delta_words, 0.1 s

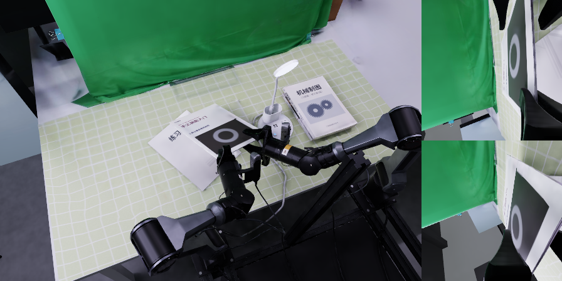R 119 881 533, -79 29 54, 6 91 -40, 52. L 37 857 468, -17 42 89, 5 91 -41, 3. Camera 1040, 0 86 51, 100 0 0

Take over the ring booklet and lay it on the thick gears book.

R left 8 away 7 tipleft 1 close 43 L close 3
